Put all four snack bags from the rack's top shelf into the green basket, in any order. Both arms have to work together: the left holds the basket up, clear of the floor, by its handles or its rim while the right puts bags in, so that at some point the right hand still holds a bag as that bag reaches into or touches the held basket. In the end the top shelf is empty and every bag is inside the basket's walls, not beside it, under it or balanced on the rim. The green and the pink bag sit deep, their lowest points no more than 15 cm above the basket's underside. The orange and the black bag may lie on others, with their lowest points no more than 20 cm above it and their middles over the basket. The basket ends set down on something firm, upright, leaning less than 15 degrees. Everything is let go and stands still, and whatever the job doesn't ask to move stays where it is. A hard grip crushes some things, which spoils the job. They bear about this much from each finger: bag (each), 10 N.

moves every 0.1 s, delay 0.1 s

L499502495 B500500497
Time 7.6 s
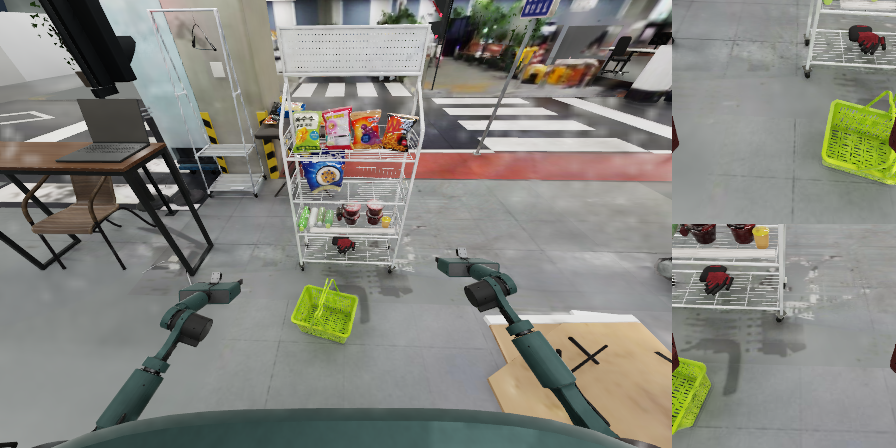C541 R607662391502560580600500497086e610636262 L403674379500561579600499500086e397641248 E500541

R497504498 L498506489499499500500
R497504498 L496512477497498499500
R498503498 L494516466495497499500
R499503498 L491523453494495499500
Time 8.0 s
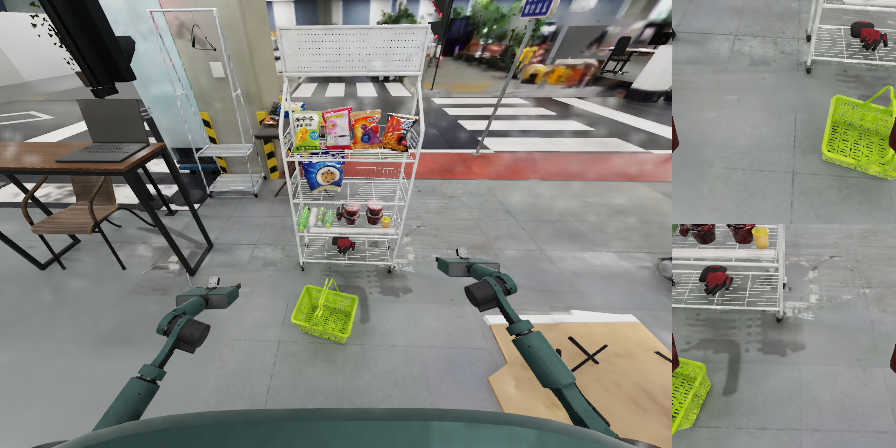C541 R607662391502560580600500497086e610636262 L401677373499563578600498502086e397641243 E500541

R499502498 L490526445493494499500
R499501499 L489529441492494499500
L489528440493495498500
L489529439492495498500
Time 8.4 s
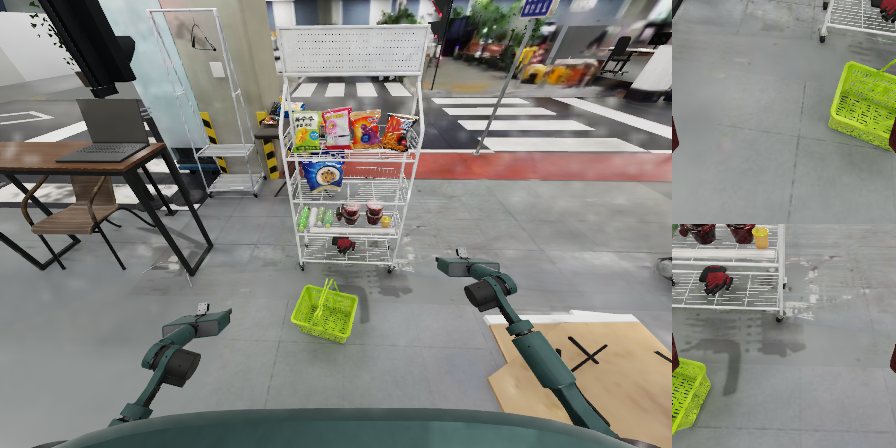C541 R607662391502560580600500497086e610636262 L397687351494570571599497511086e401640226 E500541

L489529439492494499500
L489528439492494499500
L488528439492494498500
L488527439493494498500
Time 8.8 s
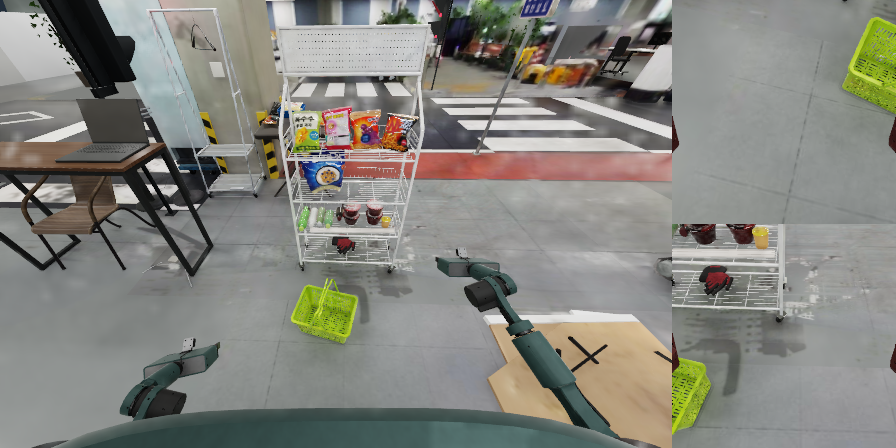C541 R607662391502560580600500497086e610636262 L391698326490578562598496520086e404636208 E500541

L489527439493494499500
L489528439492494499500
L489527439492494498500
L488527439492494498500
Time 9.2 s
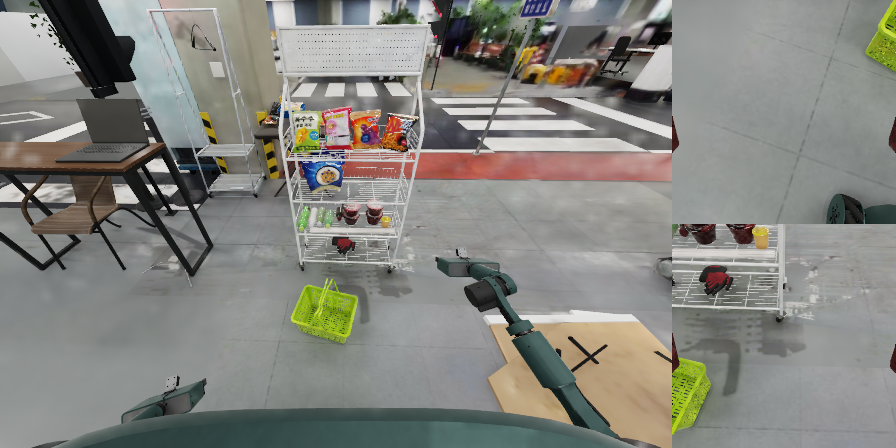C541 R607662391502560580600500497086e610636262 L386708302487584553595496530086e407628194 E500541

L488527439492494498500
L489526439493495498500
L489526439493495499500
L489525440492494499500
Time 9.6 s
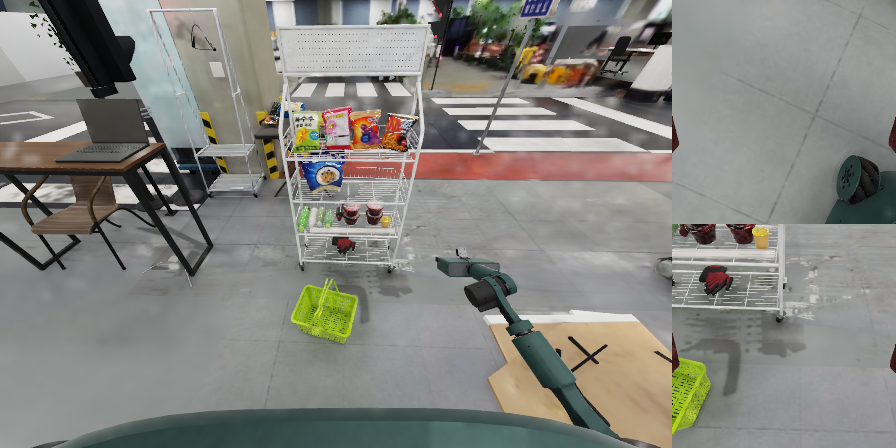C541 R607662391502560580600500497086e610636262 L380721275485590542592497539086e408620183 E500541

L490525441493494498500
L491521450494495499500
L492517458495496499500
L495511473497498499500
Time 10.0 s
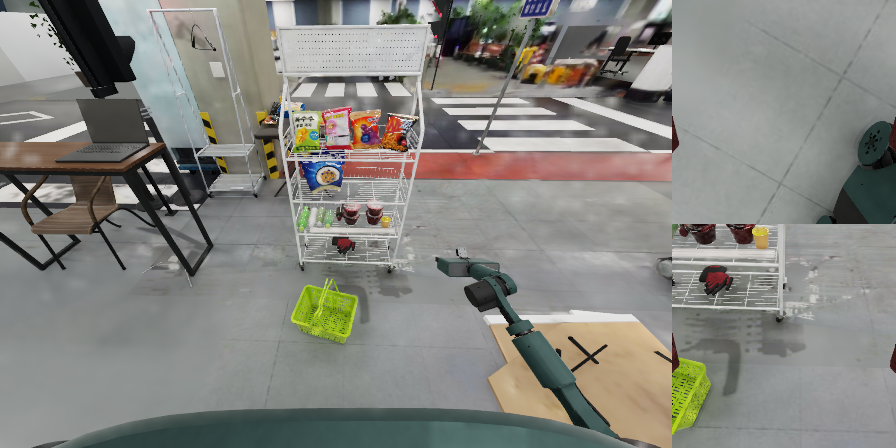C541 R607662391502560580600500497086e610636262 L377730254484593532588499547086e409616178 E500541

L498507484498499500500
L499503491
L500501496
L501500498
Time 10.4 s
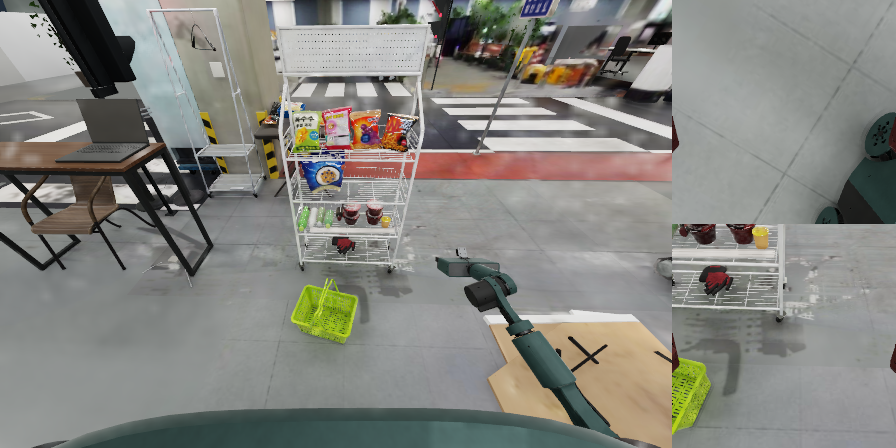C541 R607662391502560580600500497086e610636262 L376732250484594530588499548086e409615178 E500541

hold
L500500498
L500501498
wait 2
R503499500e501500500
R511498501501501499500e506500499
R523494501503503498500e512499497
R535489501504505498500e518498495
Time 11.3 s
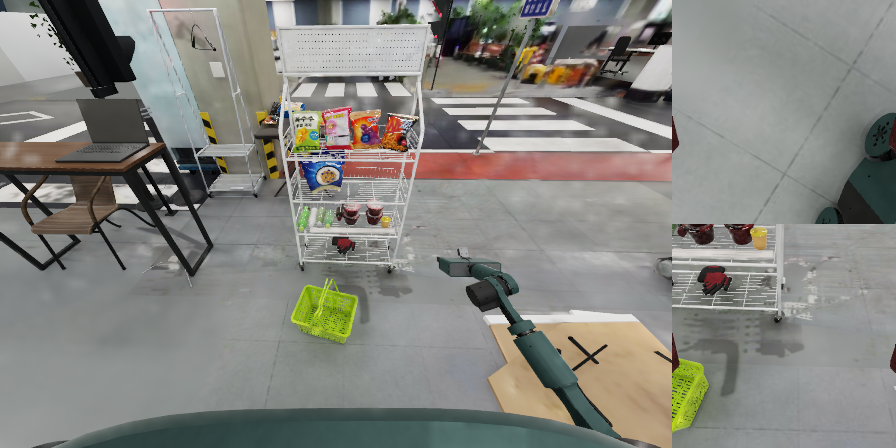C541 R611661391504559581600499496086e613636262 L376732250484594530588499548086e409615177 E500541

R546485501505506497500e524497494
R555480500507507496500e529495492
R563474498509507495500e534493489
R569467497509507493500e539490487
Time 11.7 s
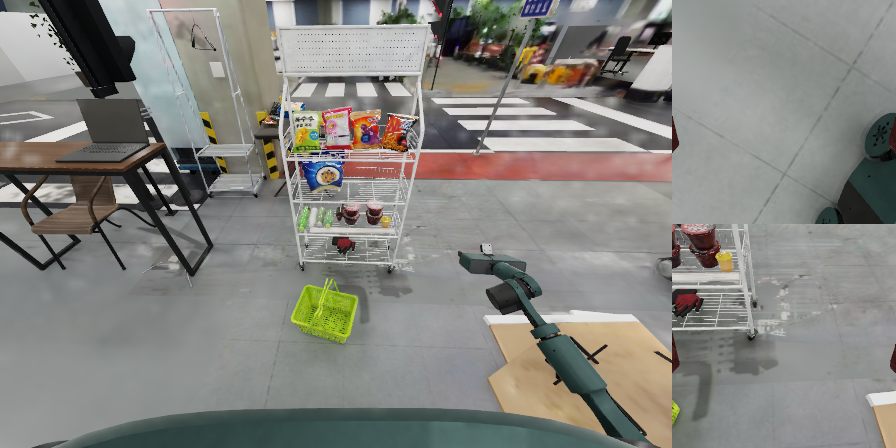C541 R633653391515550585599495486086e624634258 L376732250484594530588499548086e409615177 E500541

R572459494510507493500e542487486
R573450492512506492500e545483483
R572443489512505491500e547478481
R568435486512504490500e548473479
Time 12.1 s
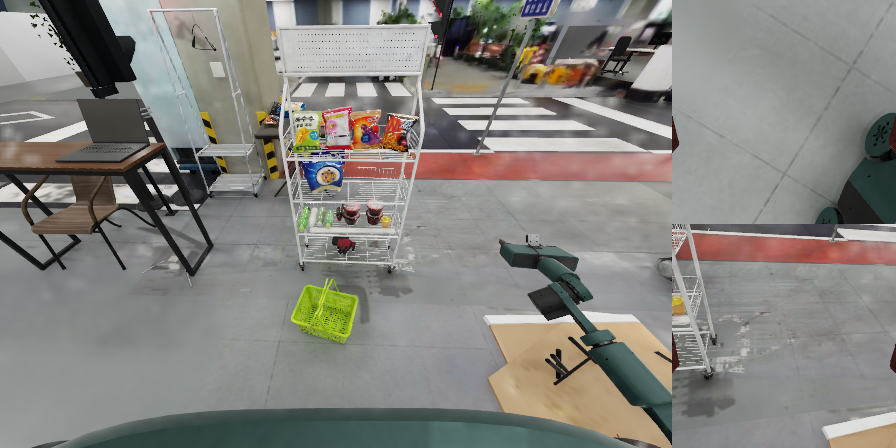C541 R663633388528533590596487475086e642626251 L376732250484594530588499548086e409615177 E500541

R562427484513502489500e549468477
R554421482513500488500e548462475
R543416481512497488500e546456474
R531413481511495487500e543450474
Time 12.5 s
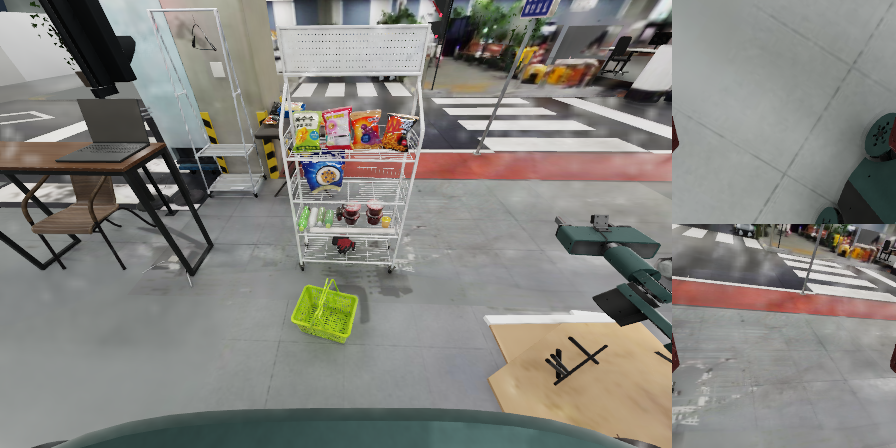C541 R683604382532513594593479471086e660614243 L376732250484594530588499548086e409615177 E500541

R518412480510493486500e539444473
R504414480507491485500e535438473
R491419481504489485500e529433475
R478425482502487486500e522430476
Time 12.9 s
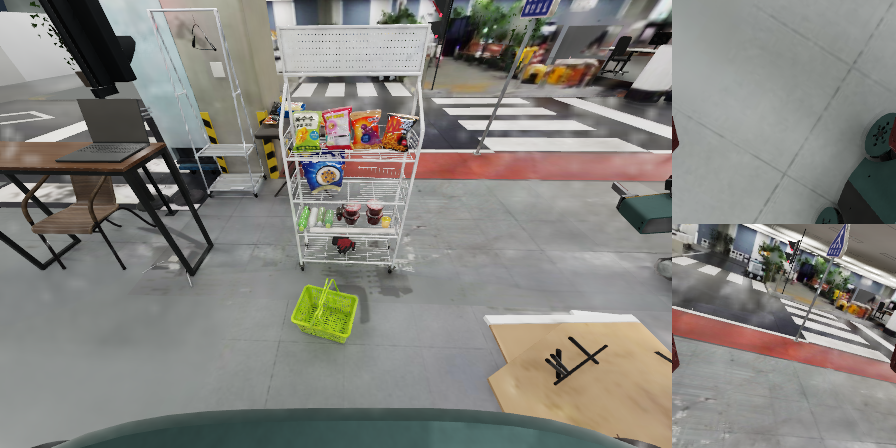C541 R688564372519495598590462480086e676586230 L376732250484594530588499548086e409615177 E500541

R467433483499487486500e515427478
R457444484496486485500e508424480
R450456485493486485500e501423482
R445469486490487485500e493422486
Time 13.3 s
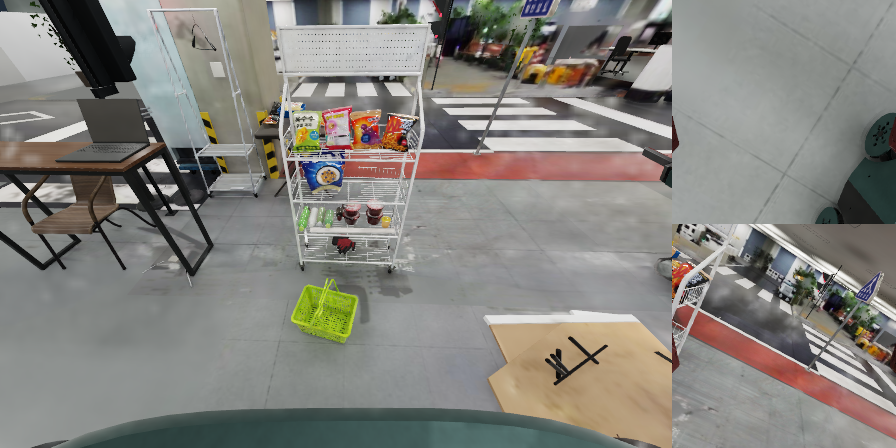C541 R670540365497498600583445501086e680555222 L376732250484594530588499548086e409615178 E500541

R443480485488488485500e486425488
R443493484485489485500e479427491
R446502483483491486500e473429494
R451511482481493486500e468434497
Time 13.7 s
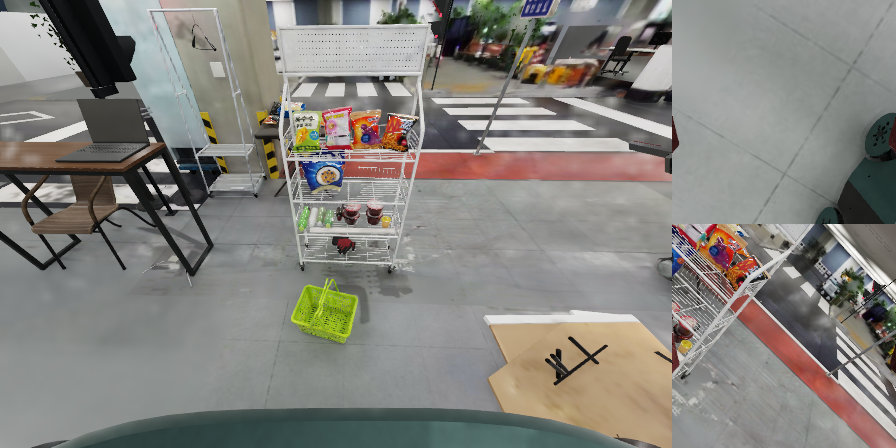C541 R649535360484517597570433524086e674528217 L376732250484594530588499548086e409615178 E500541

R456519480480495486500e463439500
R462524478480497486500e459444501
R468527476480499486500e456449503
R475529475481501486500e454455504
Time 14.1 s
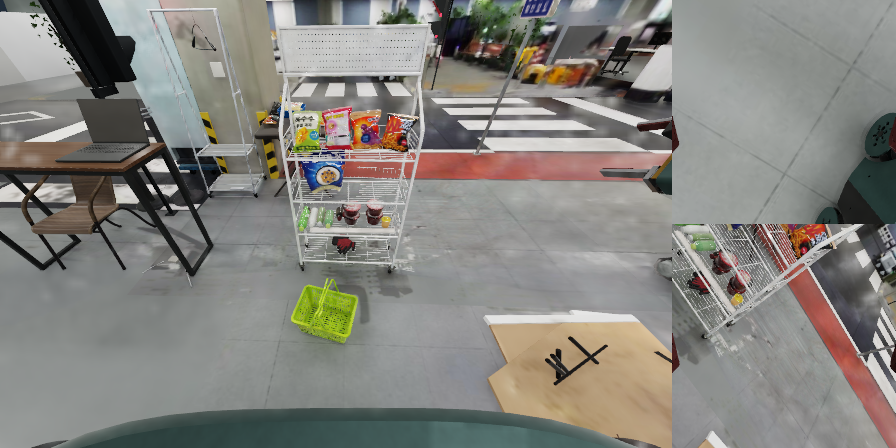C541 R629546350486552584554432550086e656501218 L376732250484594530588499548086e409615177 E500541

R482529475482502486500e454461505
R487528474483504487500e455467506
R492526474485505487500e456472506
R496523475486505487500e457477507
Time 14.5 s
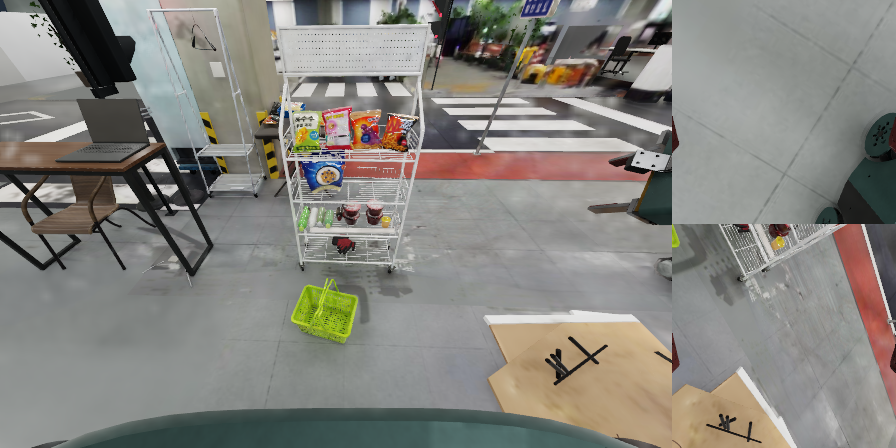C541 R624557340499571571545437563086e640487220 L376732250484594530588499548086e409615177 E500541

R499519476487505488500e460481507
R501516478489505489500e464485506
R503513481492505491500e469489505
R503510484493505492500e474492504
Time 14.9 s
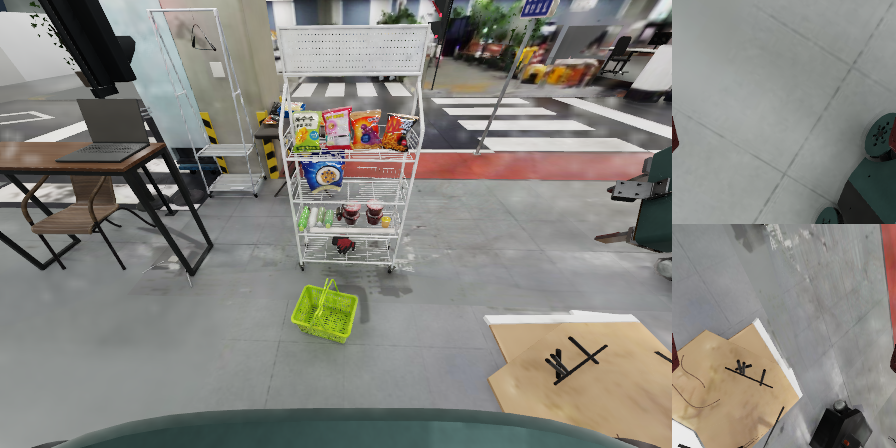C541 R623565330518581556540442571086e623479222 L376732250484594530588499548086e409615177 E500541

R503507487494504493500e479494504
R502505491496502495500e485496502
R501503495498501497500e492498501
R501501498e497499500
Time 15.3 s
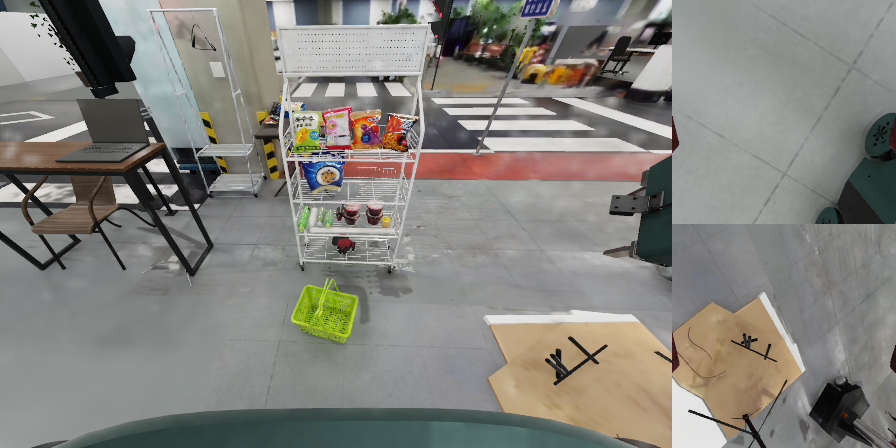C541 R624567326526583550539444573086e616477224 L376732250484594530588499548086e409615178 E500541

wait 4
B505499495
B510498491
B515497486
B518496485
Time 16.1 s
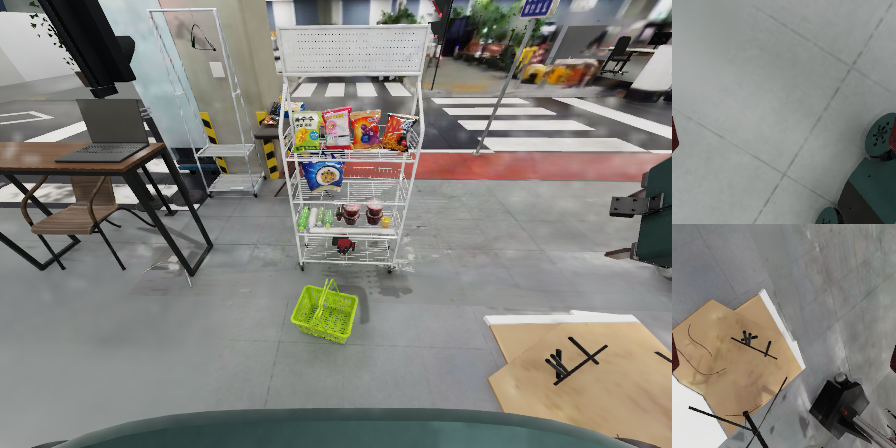C541 R625568326527583549540444572086e616477224 L376732252484594530588499548086e409615179 E500541

B518496483
B518496483
B518496483
B518496483
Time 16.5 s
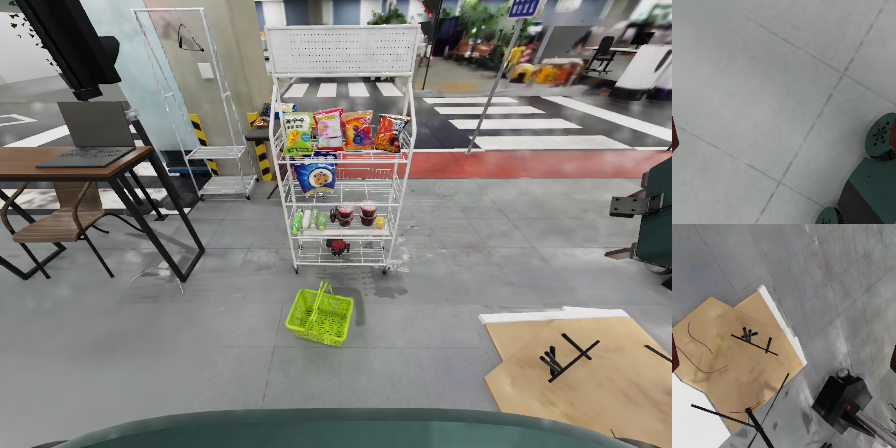C540 R623570328527583550539444573086e615480227 L375734251484594530587499549086e409617179 E500541

B518496483
B518496483
B518496483
B519496483
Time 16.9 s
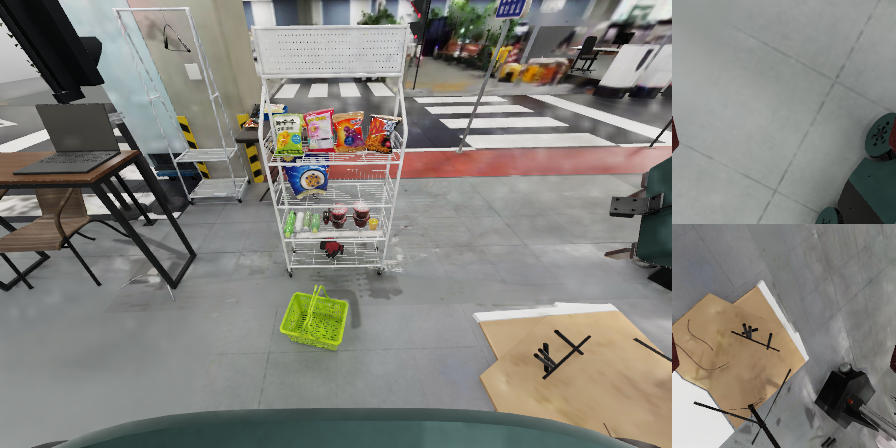C541 R623570324527583549539444573086e614479222 L374734249484594530588499548086e407617176 E500541

B519496483
B519496483
B519496483
B518496482
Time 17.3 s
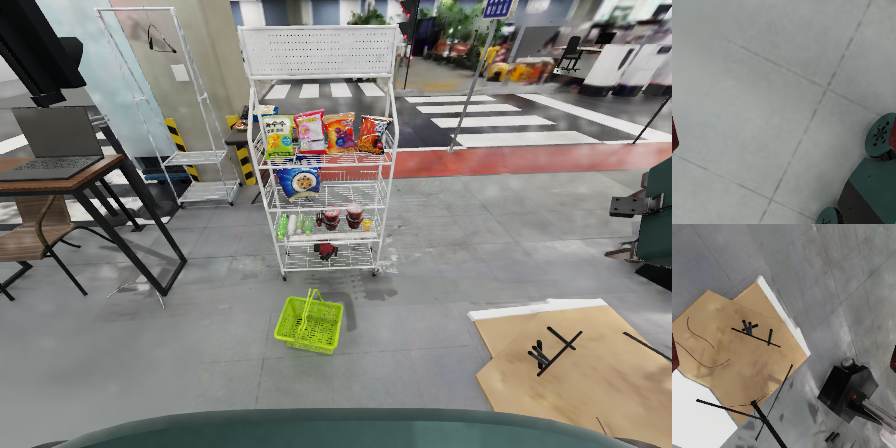C540 R622570326527583549539444573086e613479224 L373734250484594530588499548086e406617177 E500541

B518496482
B518496483
B518495483
B518495483
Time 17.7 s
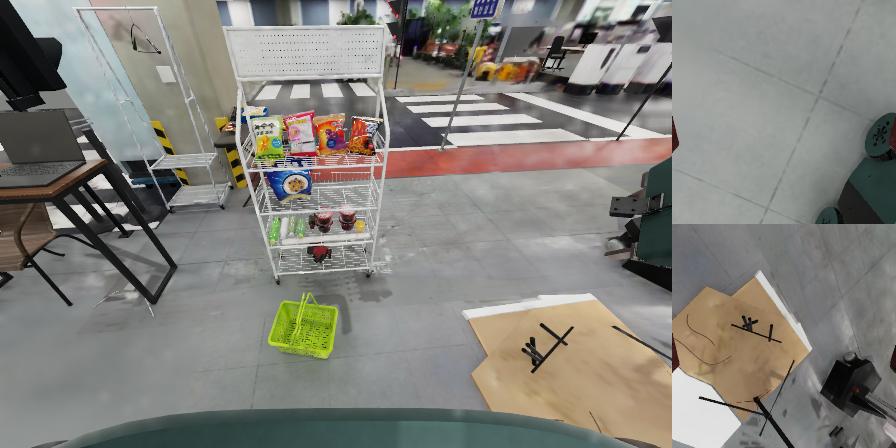C540 R623568326527583549540444573086e613477224 L374732252484594530588499548086e406615179 E500541

B518495483
B519496483
B519496483
B519496483
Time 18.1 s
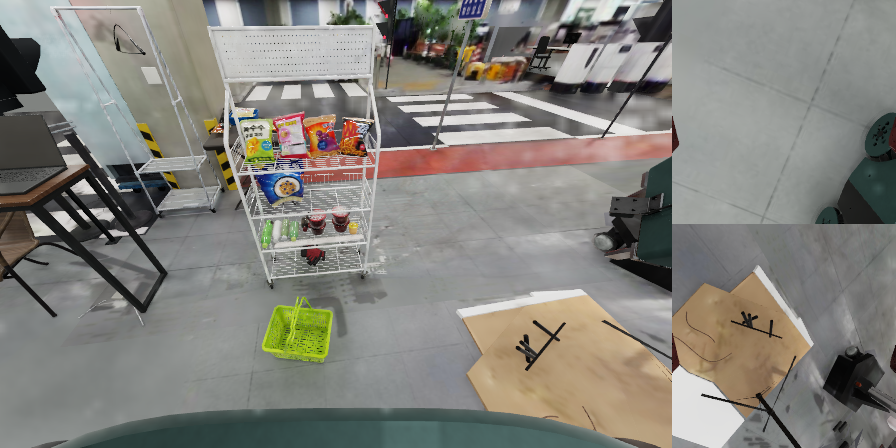C540 R625569325527583549539444573086e616479224 L376733250484594530588499548086e409616177 E500541

B519496483
B518496482
B518496483
B518496483
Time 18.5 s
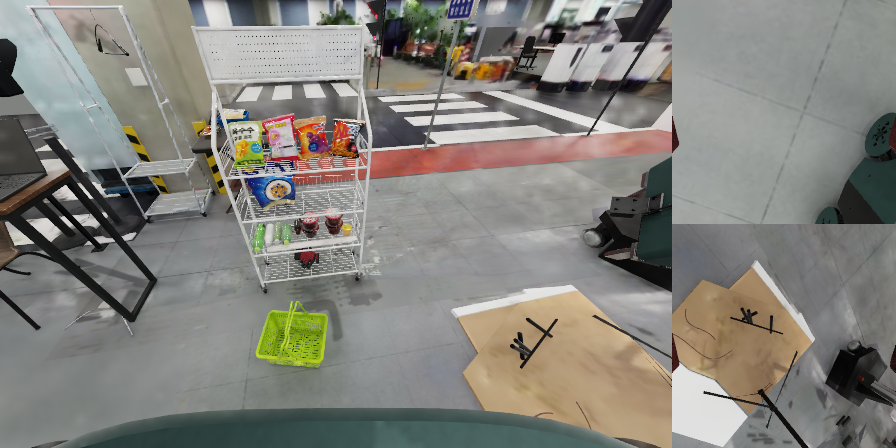C540 R620569325527583549540444572086e611479223 L371733251484594530588499548086e404616178 E500541

B518496483
B518496483
B519496482
B519496482
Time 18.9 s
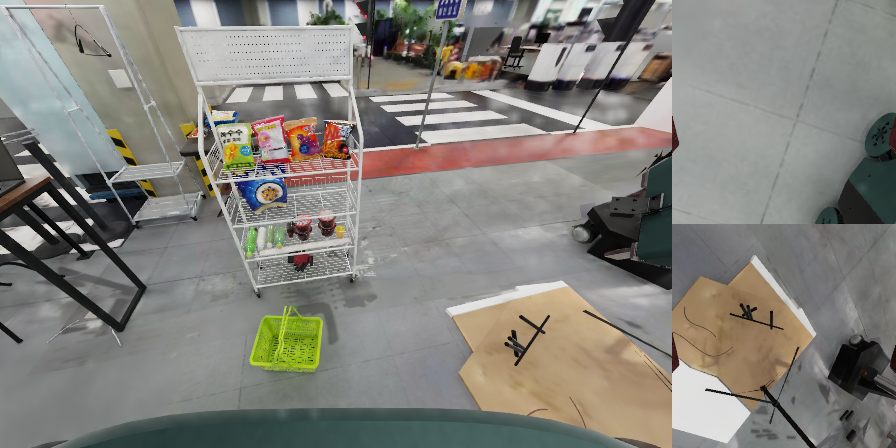C540 R620567325527583549539444573086e611477223 L371732248484594530587499549086e405614175 E500541

B519496482
B519496483
B518496483
B518496483
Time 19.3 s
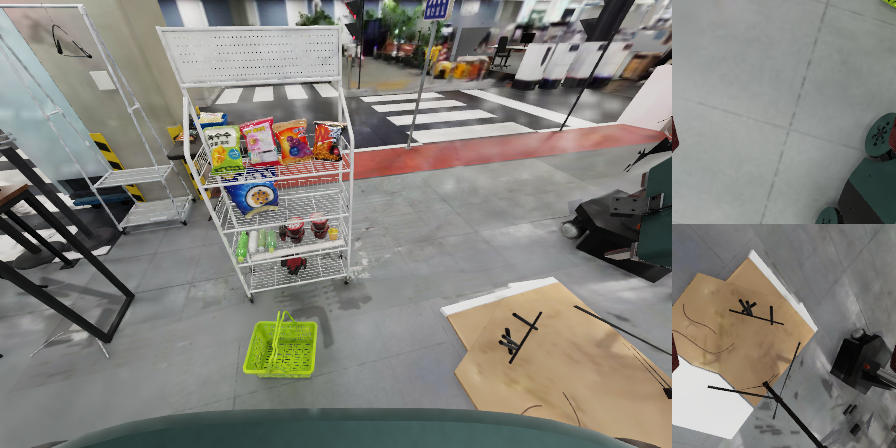C540 R623564325527583550538444573086e615474223 L375728247484594530587499549086e409611174 E500541

B518496483
B518496483
B519496483
B519496483
